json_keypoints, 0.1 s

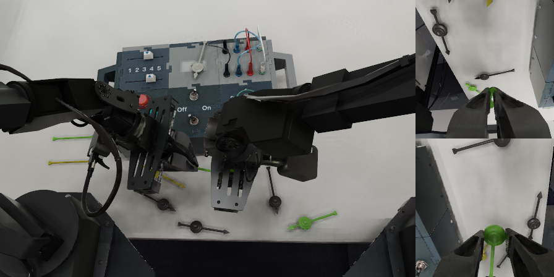R 117 28 114, 9 8 -99, -99 11 -8, 20. L 127 89 124, -6 -49 -87, 99 -14 1, 2. Camera -105 6 706, 44 9 -90, 3 -100 -8
{"right": {"points": [105.9, 18.1, 233.5, 136.4, 25.6, 116.0, 97.0, 30.1, 112.8]}, "left": {"points": [134.3, 147.1, 228.1, 138.2, 87.0, 123.6, 116.0, 90.2, 123.4]}}

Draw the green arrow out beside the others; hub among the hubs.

{"right": {"points": [106.1, 18.1, 233.3, 134.7, 25.7, 115.6, 98.8, 29.9, 112.7]}, "left": {"points": [139.2, 183.7, 229.6, 141.5, 124.6, 124.7, 121.7, 127.4, 124.6]}}
